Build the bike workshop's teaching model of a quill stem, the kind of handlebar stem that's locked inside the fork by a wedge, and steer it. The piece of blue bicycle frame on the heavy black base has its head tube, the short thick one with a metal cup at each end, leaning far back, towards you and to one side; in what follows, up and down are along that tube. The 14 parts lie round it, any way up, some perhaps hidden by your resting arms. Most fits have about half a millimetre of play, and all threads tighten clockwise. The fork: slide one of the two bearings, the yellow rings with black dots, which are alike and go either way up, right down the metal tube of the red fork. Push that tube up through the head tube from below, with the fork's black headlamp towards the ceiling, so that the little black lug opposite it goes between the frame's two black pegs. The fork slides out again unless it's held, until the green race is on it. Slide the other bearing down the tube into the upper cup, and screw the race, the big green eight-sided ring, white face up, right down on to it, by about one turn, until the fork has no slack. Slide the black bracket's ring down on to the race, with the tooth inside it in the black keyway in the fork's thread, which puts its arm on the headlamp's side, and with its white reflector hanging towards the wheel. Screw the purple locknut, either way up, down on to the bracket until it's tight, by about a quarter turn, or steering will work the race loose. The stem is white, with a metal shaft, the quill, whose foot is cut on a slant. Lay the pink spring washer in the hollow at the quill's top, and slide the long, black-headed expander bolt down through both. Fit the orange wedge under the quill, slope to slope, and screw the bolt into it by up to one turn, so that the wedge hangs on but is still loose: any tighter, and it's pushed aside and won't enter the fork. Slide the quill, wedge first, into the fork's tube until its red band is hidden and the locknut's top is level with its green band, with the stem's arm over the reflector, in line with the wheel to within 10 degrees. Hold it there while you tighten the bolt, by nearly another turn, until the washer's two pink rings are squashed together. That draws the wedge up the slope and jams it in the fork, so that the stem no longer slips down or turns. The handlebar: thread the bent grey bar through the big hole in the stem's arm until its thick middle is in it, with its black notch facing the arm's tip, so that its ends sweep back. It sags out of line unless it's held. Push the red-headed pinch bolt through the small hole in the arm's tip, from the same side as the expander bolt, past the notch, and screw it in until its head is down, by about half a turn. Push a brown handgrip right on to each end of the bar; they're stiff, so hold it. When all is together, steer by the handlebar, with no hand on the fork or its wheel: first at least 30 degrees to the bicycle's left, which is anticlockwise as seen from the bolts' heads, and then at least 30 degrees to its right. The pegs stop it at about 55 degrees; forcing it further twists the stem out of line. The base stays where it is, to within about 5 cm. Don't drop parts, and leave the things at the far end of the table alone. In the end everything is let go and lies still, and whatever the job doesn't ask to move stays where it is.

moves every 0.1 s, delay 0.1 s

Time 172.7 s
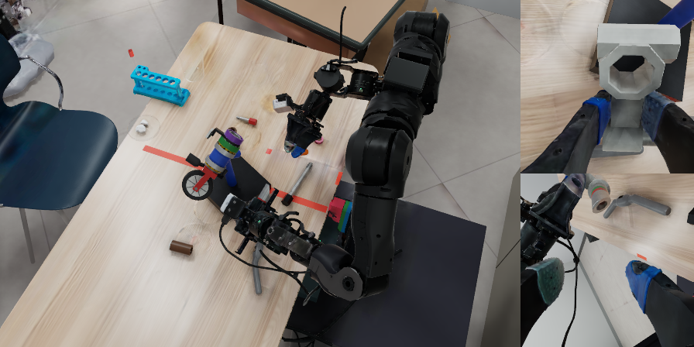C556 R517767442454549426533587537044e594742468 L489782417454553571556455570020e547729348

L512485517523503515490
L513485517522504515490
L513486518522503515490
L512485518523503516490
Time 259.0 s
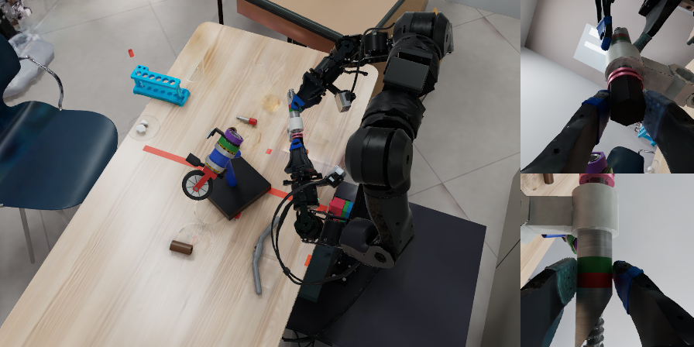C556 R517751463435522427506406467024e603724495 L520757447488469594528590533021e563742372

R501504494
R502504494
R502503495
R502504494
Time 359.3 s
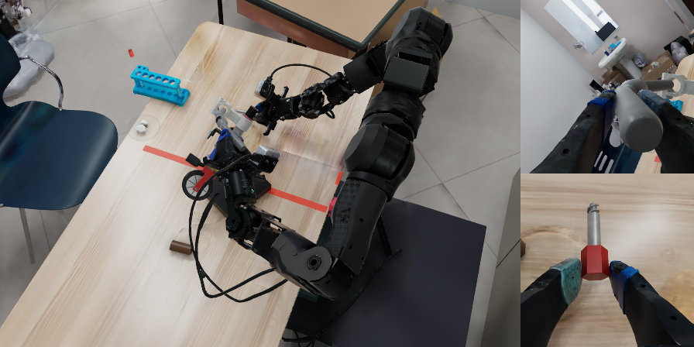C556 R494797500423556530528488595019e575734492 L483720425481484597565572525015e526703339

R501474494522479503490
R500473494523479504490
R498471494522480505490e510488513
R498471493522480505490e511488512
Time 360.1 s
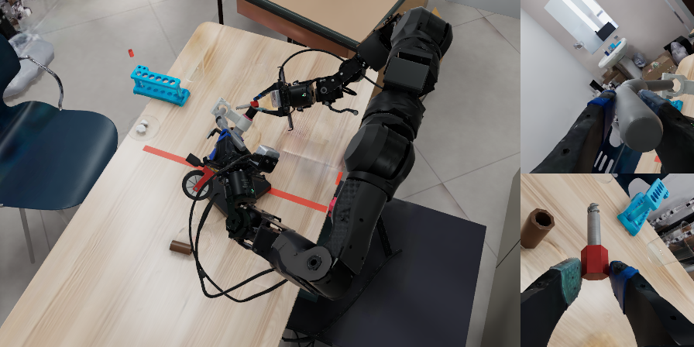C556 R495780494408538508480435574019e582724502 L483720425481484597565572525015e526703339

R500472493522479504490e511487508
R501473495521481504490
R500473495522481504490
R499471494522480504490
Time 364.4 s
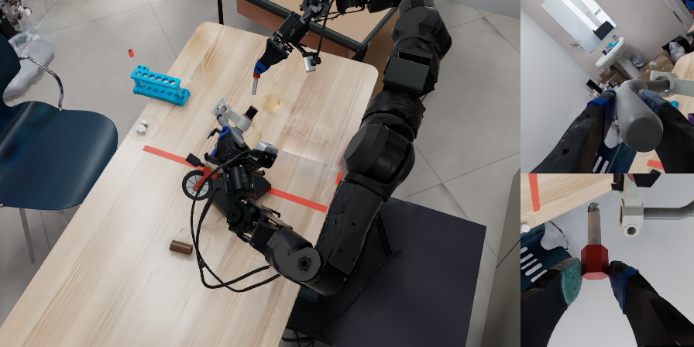C556 R496738481433557452497434425019e584701513 L482727433481484597565571525015e523712344

L500504505
L500504506
L500503505
L500503505
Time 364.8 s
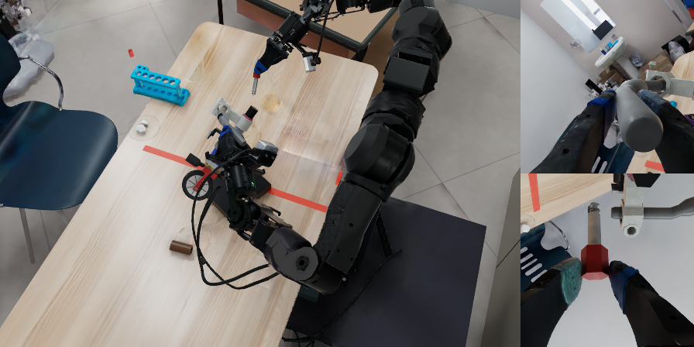C556 R496738481433557452497434425019e584701513 L483729435481484597565571525015e523714345

L500504506
L500504505
L499504505
L499504506
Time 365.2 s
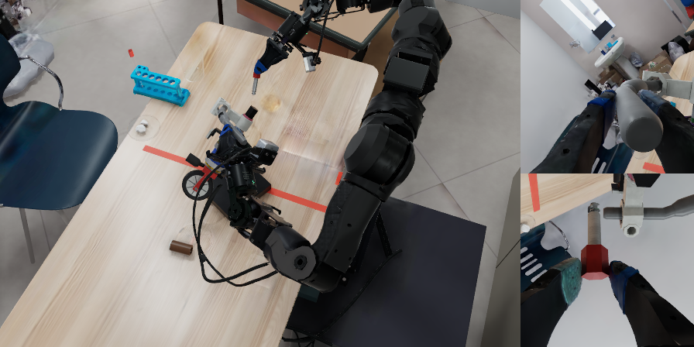C556 R496738481433557452497434425019e584701513 L483730437481484597565571525015e523716347

L500503505
L500504505
L500505506
L500504505
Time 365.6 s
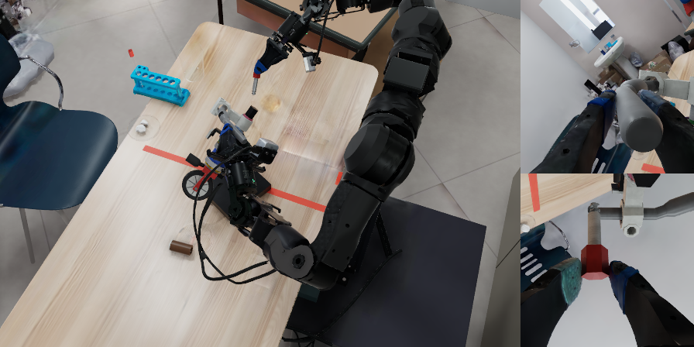C556 R496738481433557452497434425019e584701513 L483732439481484597565571525015e522718348

L500503505
L499503506
L500503505
L499504505499501500490
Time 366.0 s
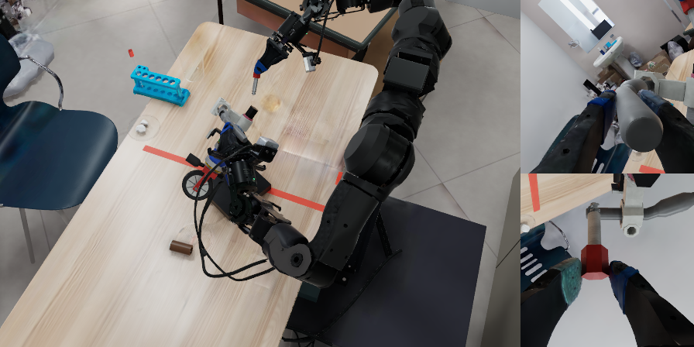C556 R496738481433557452497434425019e584701513 L483734441481484597565571525015e521719350

L499504506498501499490
L499503506
L498501505498503498490
L496501506496505497490
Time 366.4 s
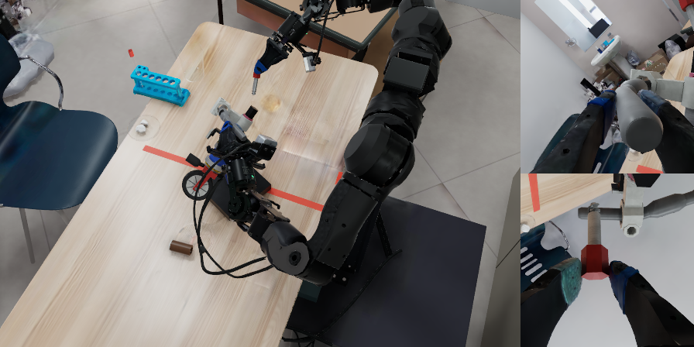C556 R496738481433557452497434425019e584701513 L483735443483487598568570521015e520720351

L495499505496504498490
L495498505496505497490
L495499505495506496490
L495498504496505497490
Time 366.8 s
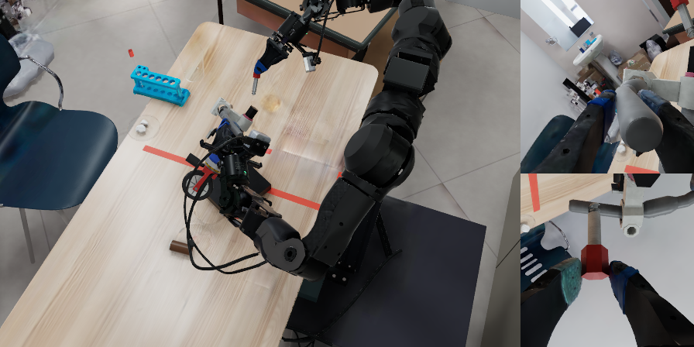C556 R496738481433557452497434425019e584701513 L481735445488493599572568513015e518720353

L495498505496505497490
L495499505495506496490
L495499505495505496490
L496500505495505497490
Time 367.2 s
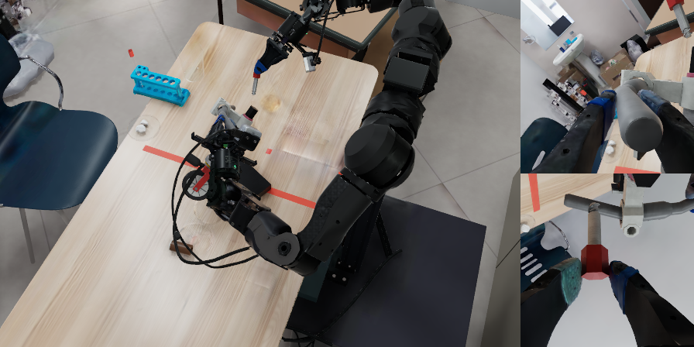C556 R496738481433557452497434425019e584701513 L479735447496500600576565503015e515718355

L496501506495505496490
L496501505496504497490
L497502505497503498490
L498503506497503498490
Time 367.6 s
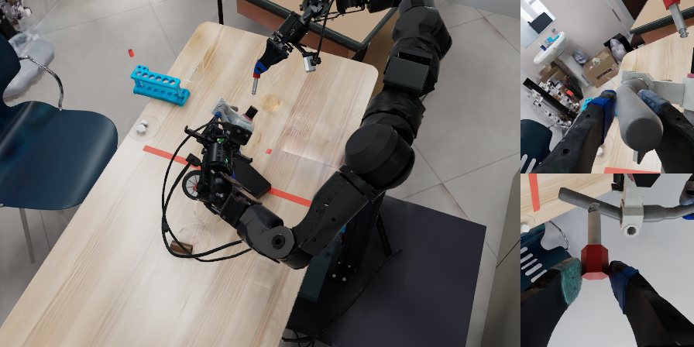C556 R496738481433557452497434425019e584701513 L478735449502505600579560495015e512718358

L499503505
L499503505
L500504505
L500504505
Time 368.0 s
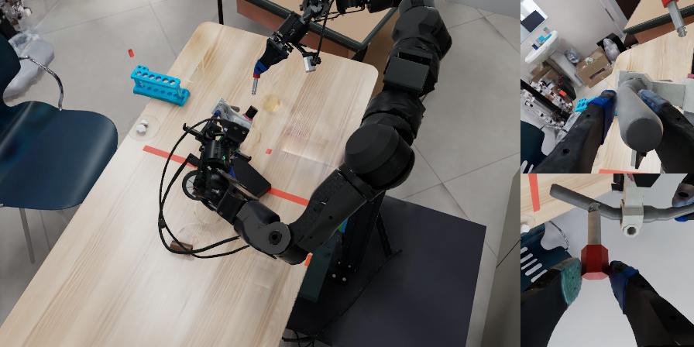C556 R496738481433557452497434425019e584701513 L478737451505507600581559492015e511719360

L500504505
L500504506
L500504505
L501503504
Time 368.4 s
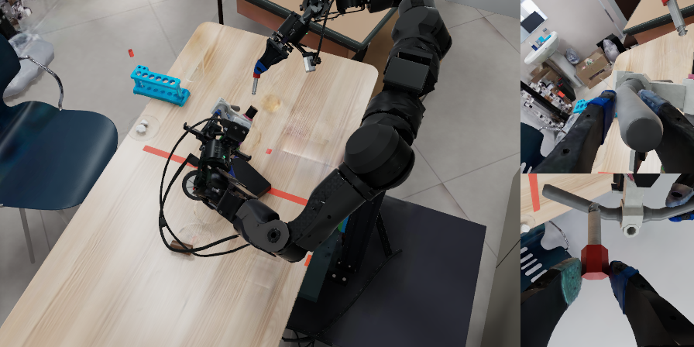C556 R496738481433557452497434425019e584701513 L478738453505507600580559492015e510719362

L500501502
hold
hold
hold
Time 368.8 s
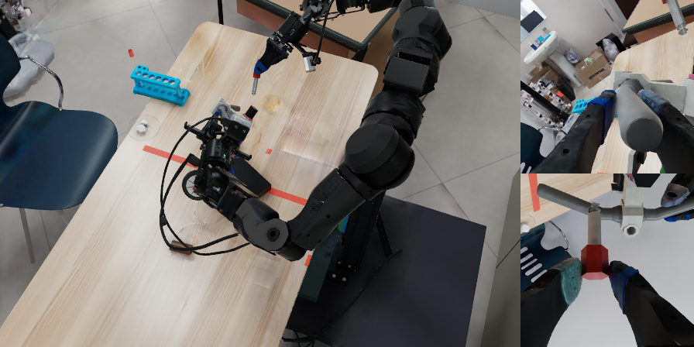C556 R496738481433557452497434425019e585701513 L478739453505507600580559492015e510720362

hold
R494493496500505506490 L500499499
R488486493501510512490 L500498498
R488484489501511514490 L499499498
R489485488500511513490
R494491492500506507490
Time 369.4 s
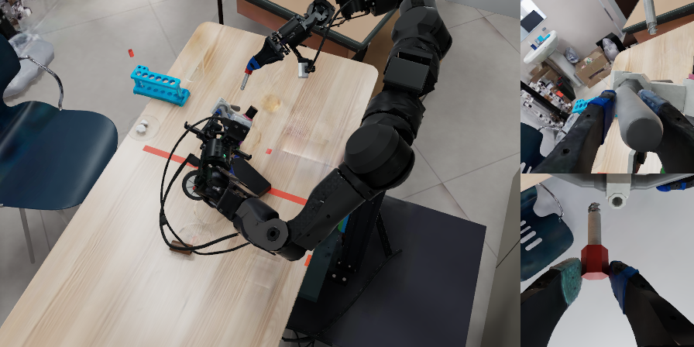C556 R491730479417543466498435424019e585702513 L478739453505508600580559492015e510720362

R493496491500504506490
R489496491500506507490
R491498487499505506490
R495500491500503504490
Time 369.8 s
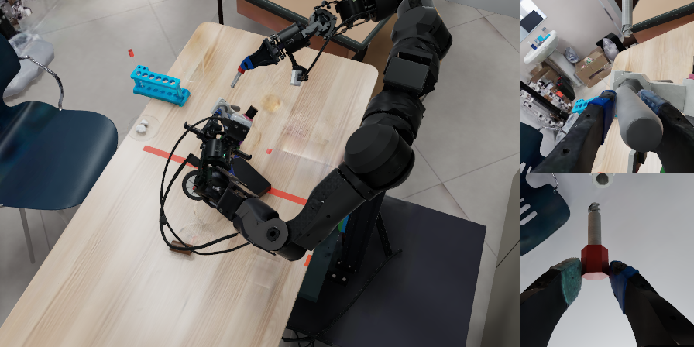C556 R487728476410535473498435424019e583704512 L478739453505508600580559491015e510720362

R497505493
R497507495
R496507495
R496508497
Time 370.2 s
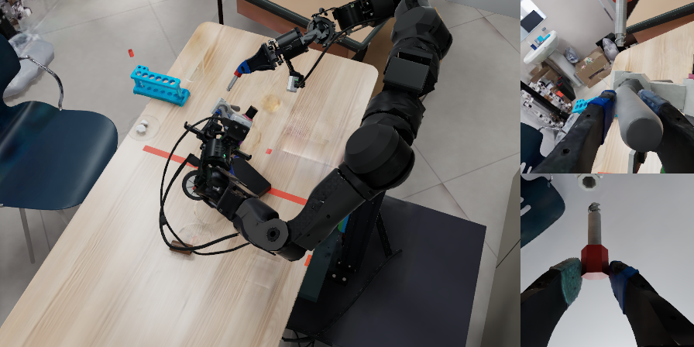C556 R486728473410534473499435424019e581706512 L478739453505508600580559491015e510719362

R496508497 Le497495499
R496508497 Le497495499
R498506498
R499504499
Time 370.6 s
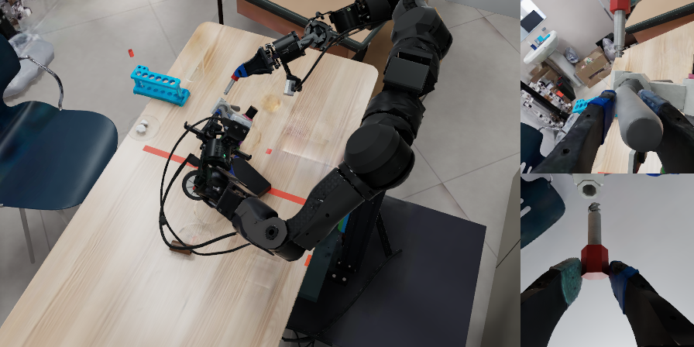C556 R484730472410533473499435424019e579708511 L478739453505508600580559491015e510719362

R500503500
R500503500
R500503500
R500503500
R500503500
hold
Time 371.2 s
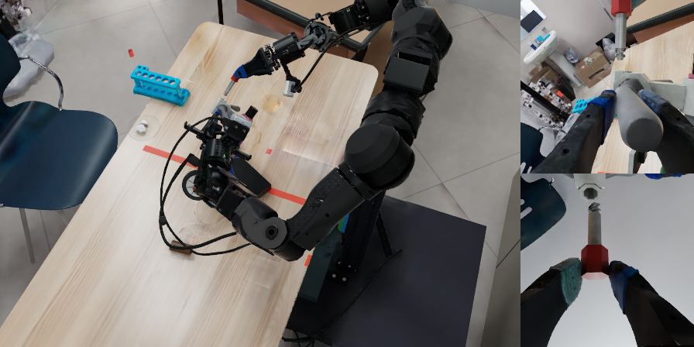C556 R484730472410534473499435424019e579708511 L478739453505508600580559491015e510718362

hold
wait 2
R499502500
R499503499500501501490
R499504499
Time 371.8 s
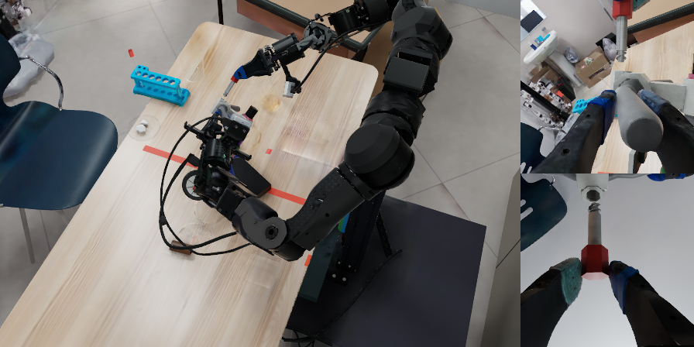C556 R484731472409533474498435424019e579708511 L478739453505508600580559491015e510718362

R500505498
R500503499
hold
hold
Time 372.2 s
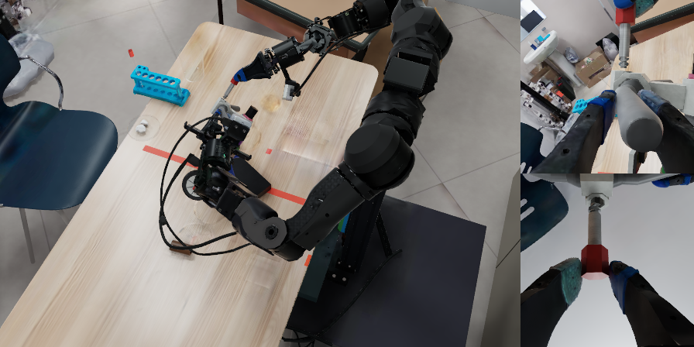C556 R484733472409534474498435424019e579709511 L478739453505508600580559491015e510718362

hold
R499499499
hold
R499499499
R499499499
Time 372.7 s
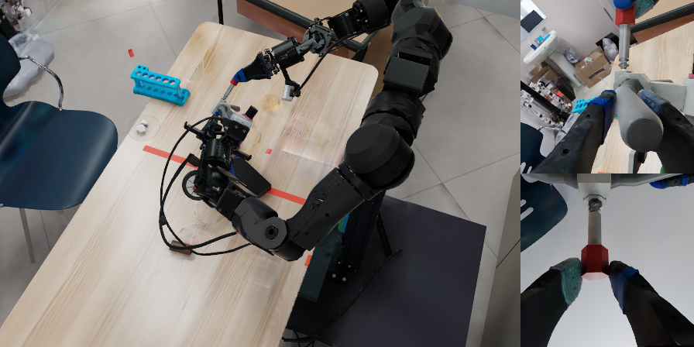C556 R484733471409533474498435424019e578709511 L478739453505508600580559491015e510718362

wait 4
R499499500
R498499501
R498499500
R498500499
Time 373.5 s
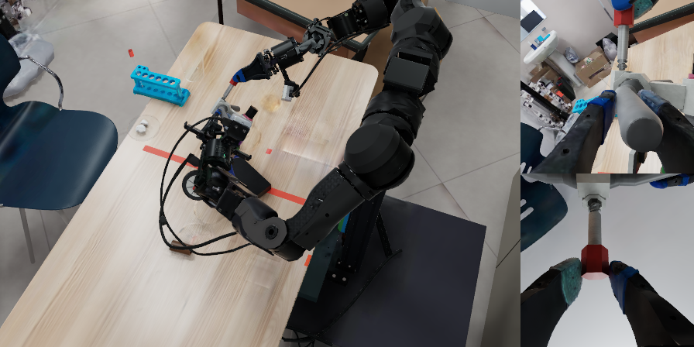C556 R483733471409533474498435424019e578710511 L478739453505508600580559491015e510718362

R498501499
R498502499
R497503498
R497504497
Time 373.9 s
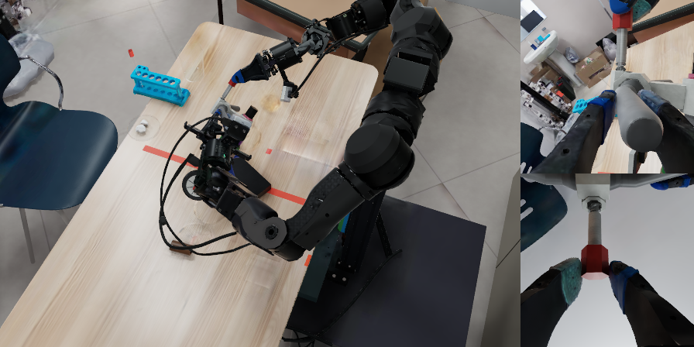C556 R483733471409533474498435424019e577710511 L478739453505508600580559492015e510718362

R500500500
R500500500500500500490
R500500500
R501500500
R501500500
R502501500
R502502500
R502501500
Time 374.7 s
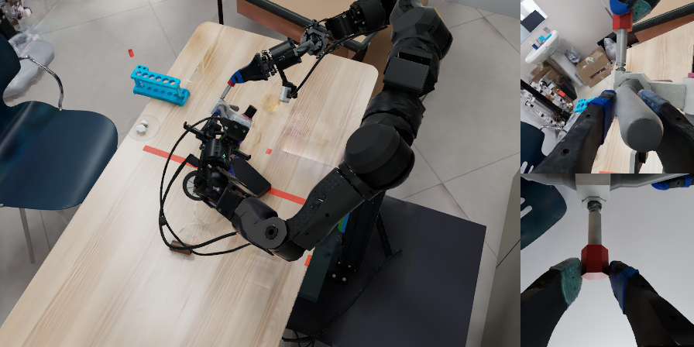C556 R482733471409533474498435424019e577710510 L477738453505507600580559492015e510718362

R501501500
R501502500
R500502499
R499503498
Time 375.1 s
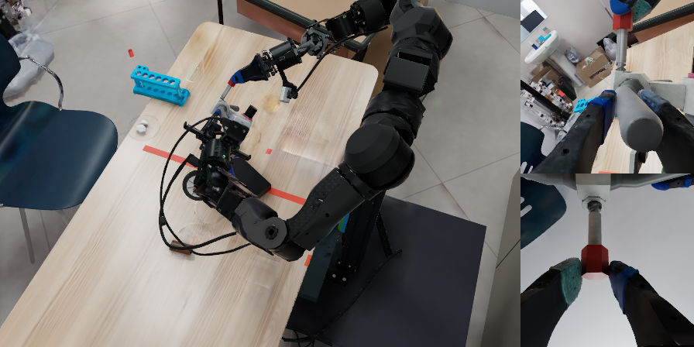C556 R482733471409532474499436424019e577710510 L478739453505508600580559492015e510718362

R499504498
R498504496
R497506496
R496504497
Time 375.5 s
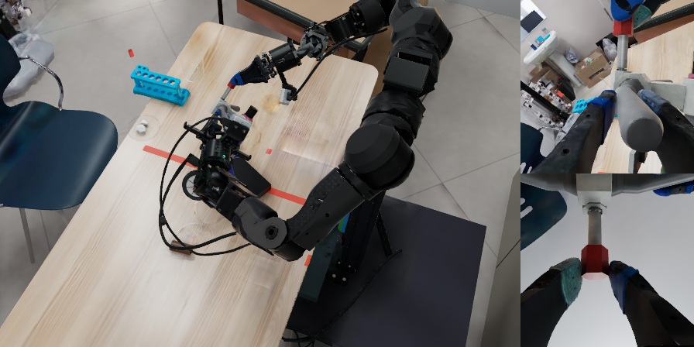C556 R482734470409533474498436423019e576711510 L478739453505508600580559491015e510718362

R495504497
R495505496
R497503498
R497503499
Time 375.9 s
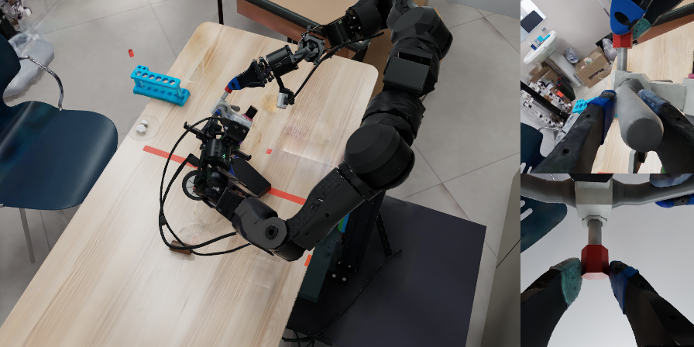C556 R480736469409533474498436423019e574713509 L478739453505508600580559491015e510718362

R496503498
R495504497
R495504497
R497503498
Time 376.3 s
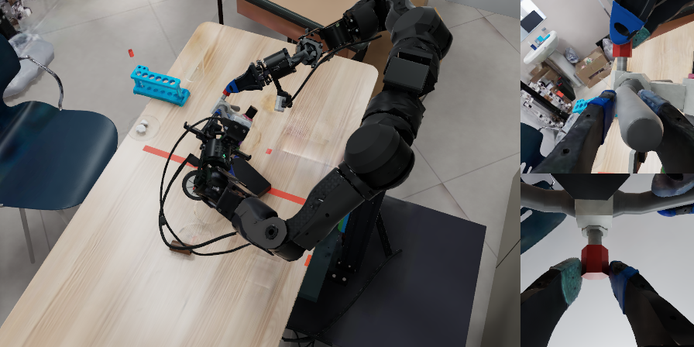C556 R479738467409533474498436423019e573714508 L478739453505508600580559491015e510718362

R497502498
R496503498
R496503497
R496504497
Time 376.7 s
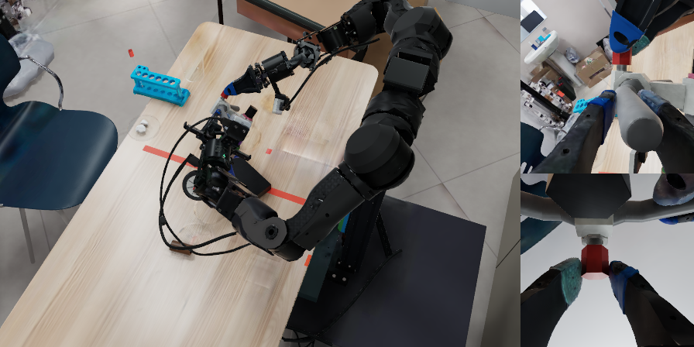C556 R478738467409533474498436423019e571715508 L478738453505508600580559492015e510718362

R496504497
R500500500
R500500500500500500490
hold
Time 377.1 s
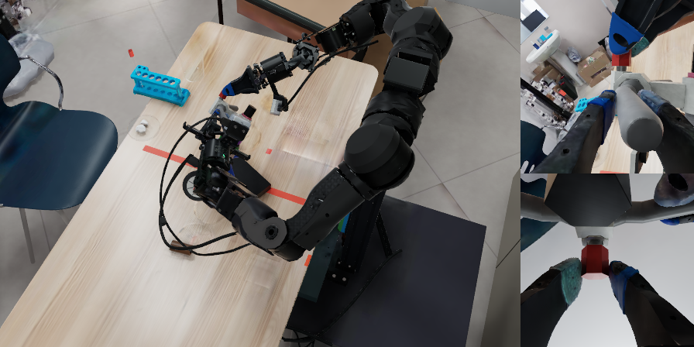C556 R477738467409532475499436423019e571715508 L477738453504507600580560492015e510718362

hold
R501500500500500500515
R502500500500500500515
R502500500504494498511
R502501499507489495500
R500499502509487495500
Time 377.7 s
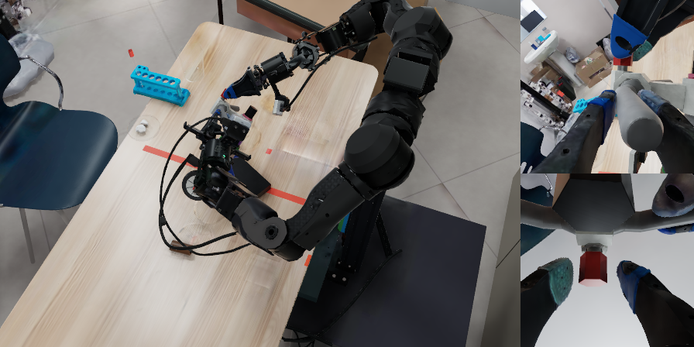C556 R478739465412537469503439421032e570713508 L478739453505508600580559492015e510718362

R500499503510486495500
R500500504511486495500
R499499504511486495500
R499499503510486495500
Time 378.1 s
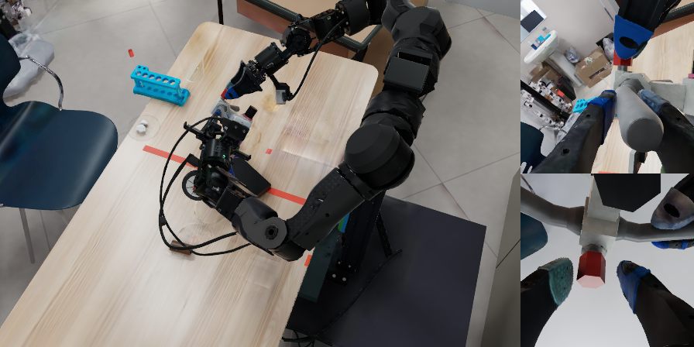C556 R479740466422547459515449415032e568709510 L478739453505508600580559492015e510718362

R499498502510485495500
R499499501509486495500
R499499502508488496500
R499499501506491497500
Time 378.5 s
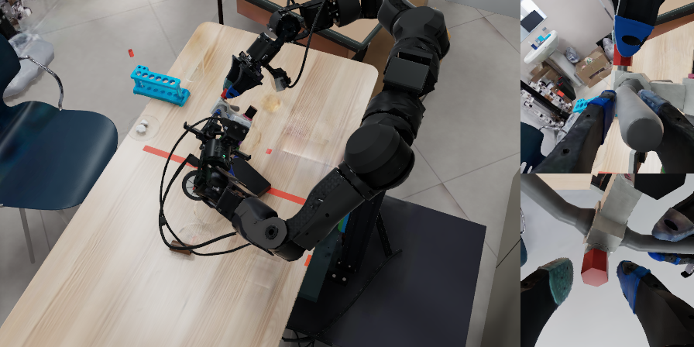C556 R479740466437559450531460414032e563705510 L478739453505508600580559492015e510718362

R499499501505494497500
R500499501503496498500
R500499501502497499500
hold
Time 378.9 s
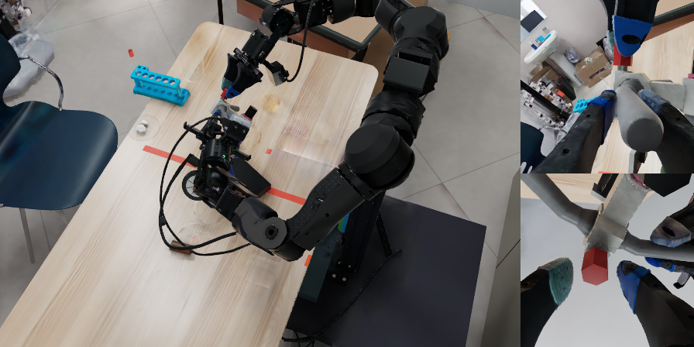C556 R479740466442563449535463414032e561704509 L478739453505508600580559492015e510718362

hold
R500500500501499500468
R500500500501499500468
R500500500500500500483
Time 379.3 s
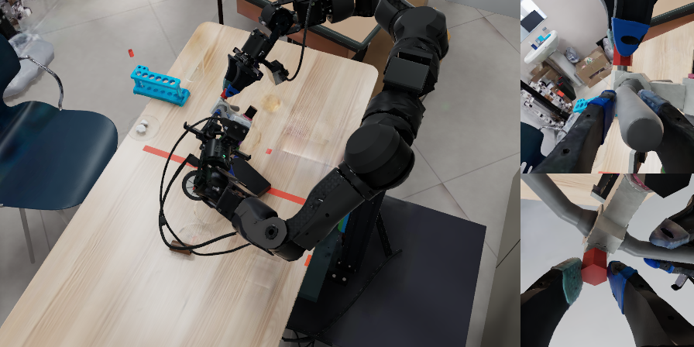C556 R479740466443564448537464414017e560704509 L478739453505508600580559492015e510718362

R500500500500500500484
R500500500500500500484
R500500500500500500484
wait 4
R499501500497503497490
R498501499495506495490
R498501499490512491490
R499501499485518487490
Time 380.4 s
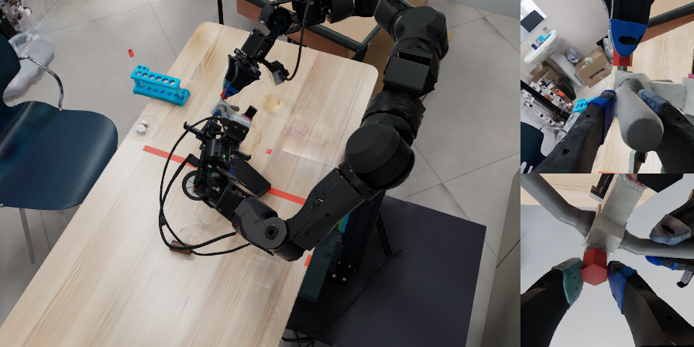C556 R479740466443564449525454415017e560704509 L478739453505508600580559492015e510718362

R499501499482521485490
R499501499481521484490
R498501500481521484490e500514495
R498501500481522483490e500515495
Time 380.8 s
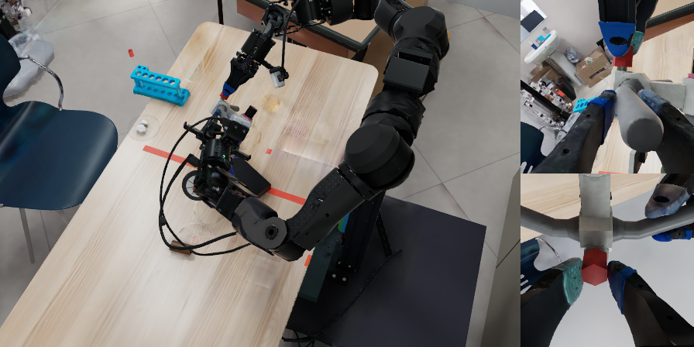C556 R479740466443564449491433426017e560706508 L478739453505508600580559492015e510718362

R498501500480522483490
R498501500481522484490
R498501500481522484490
R498501500482522484490
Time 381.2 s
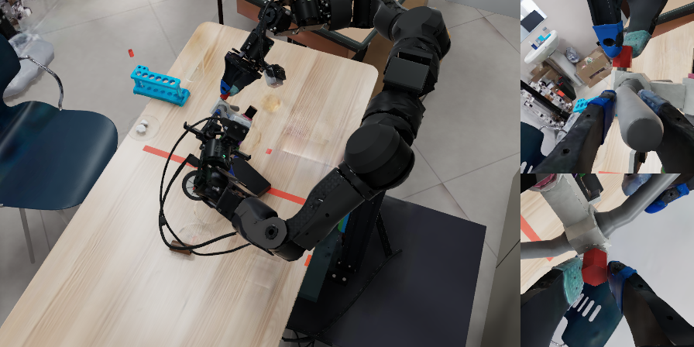C556 R479740466444565449453424456017e560710507 L478739453505508600580559492015e510718362

R498501500482523484490
R499503501483521483490
R499503502484521483490
R499502501483521483490
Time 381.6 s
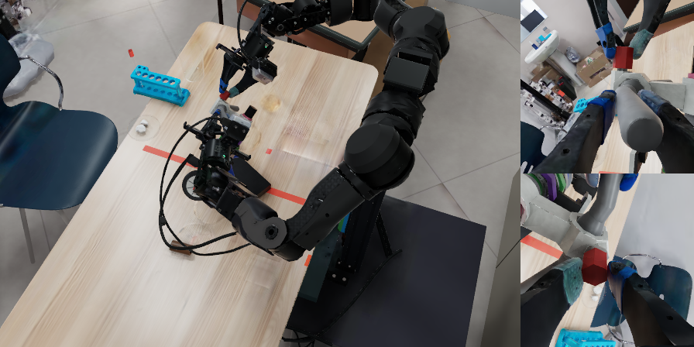C556 R479740466443564449426433498017e560706508 L477739453505508600580559492015e510718362

R499502501483521484490
R500503501482522483490
R499502501483520484490
R499502501485518486490
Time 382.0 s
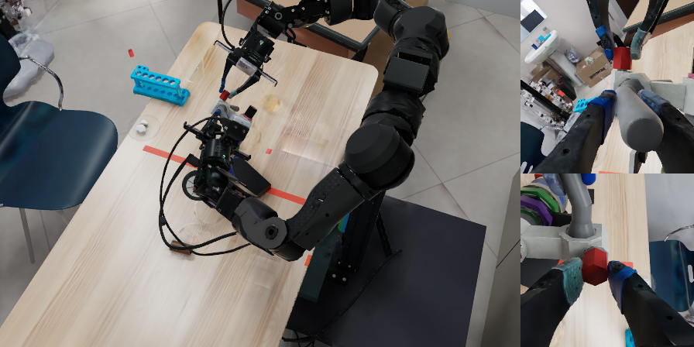C556 R479741465444565449418461542017e560706508 L477739453505508600580559492015e510718362

R499502501488516488490
R500502501490514490490
R500502500490512491490
R499502501490513491490
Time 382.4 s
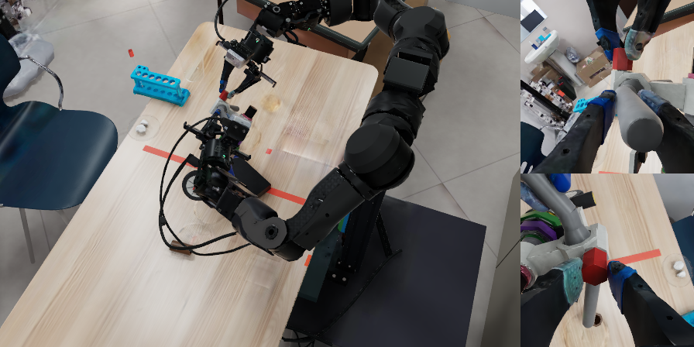C556 R479741465444565449423481561017e560706508 L477739453505508600580559492015e510718362

R499502501490513490490
R500502501490513490490
R500502500490513490490
R500502500489513490490e501512496
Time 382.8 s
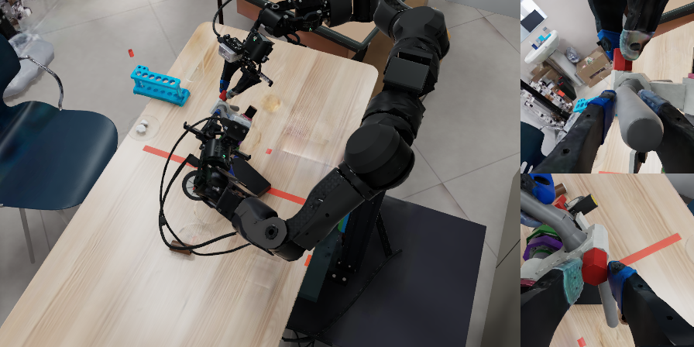C556 R479741465444565449436505577017e560708507 L477739453505508600580559492015e510718362

R500502500489512490490e501514494
R500502500489513490490
R500502500489513490490
R500502500490512490490
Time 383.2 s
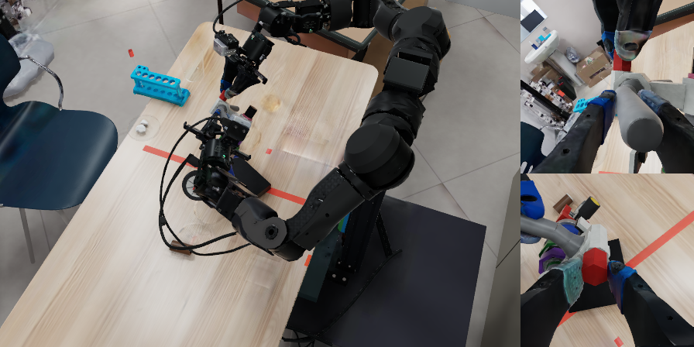C556 R479741465444565449450523584017e560711506 L477739453505508600580559492015e510718362

R500502500490512490490e500516492
R499502500489513490490e500520489
R499502500488513490490
R499501500488513490490
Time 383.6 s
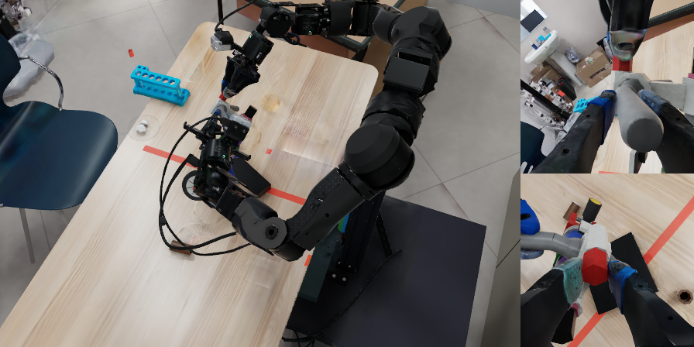C556 R479741465444565449472543586017e560716503 L477739453505508600580559492015e510718362

R500502500489513490490
R500502501489514490490e499517488
R500500500500500500490
R500500500500500500490
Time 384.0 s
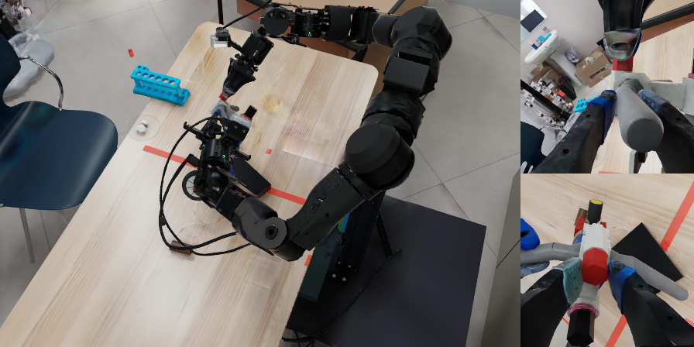C556 R479741465444565449486554583017e560719501 L477739453505508600580559492015e510718362

R500500501499503498490
R500501500499502498490
hold
Re501496503
